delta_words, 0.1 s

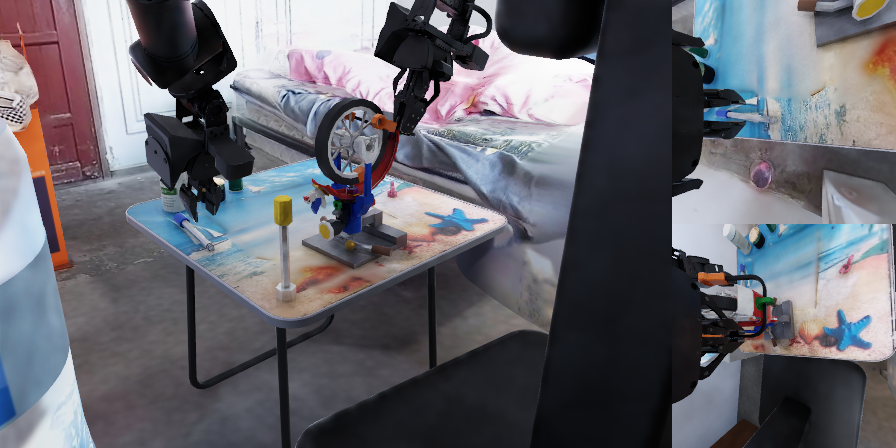R 111 241 953, -31 91 -27, 64 -1 -77, 5. L -237 400 972, -11 97 21, -78 5 -63, 26. Camera 461, 0 40 92, 100 0 0

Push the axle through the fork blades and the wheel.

R left 2 up 1 away 1 tipaway 1 close 5 L left 4 down 3 cw 1 tipleft 1 close 1
